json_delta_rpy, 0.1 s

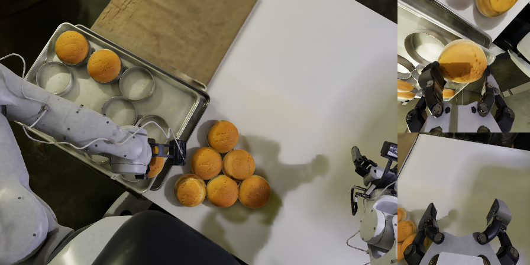R 553 -349 179, 78 21 -59, 24 -97 -2, 119. L 214 185 109, 0 0 -100, -86 -51 0, 86. Camera 227 11 1155, 13 8 -99, 52 -85 0

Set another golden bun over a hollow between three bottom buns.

{"right": {"grip": 1.00}, "left": {"position": {"x": 3.4, "y": -13.9, "z": -0.2}, "grip": 0.69}}
